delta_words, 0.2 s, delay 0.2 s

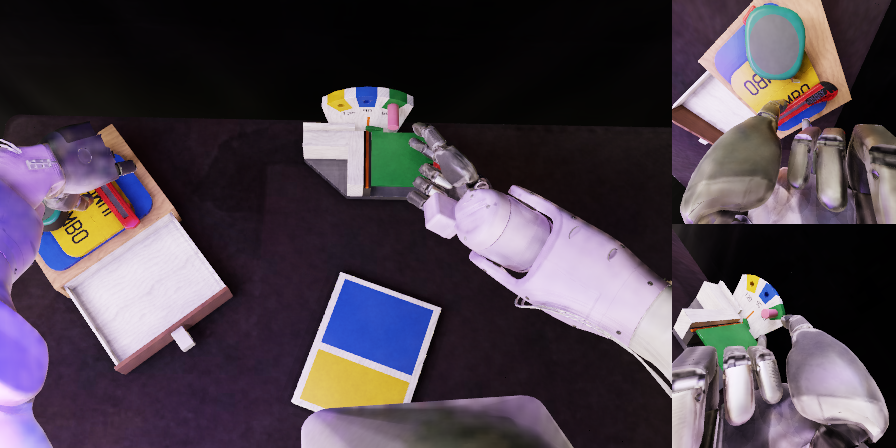R 114 917 447, -71 -1 71, 1 -100 -1, 38, tips -58 -71 198, -53 -116 198, -28 -77 100, -9 -79 93, 10 -87 83. L -341 941 387, -26 94 22, 64 0 77, 40, tips -52 72 198, -51 120 199, -23 75 103, -3 77 97, 16 85 87. Camera 1050, 0 95 33, 100 0 0

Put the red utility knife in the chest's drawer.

R right 0 close 1t500500500i500500500 L down 7 away 1 tipaway 0 close 1t500499500i500500500
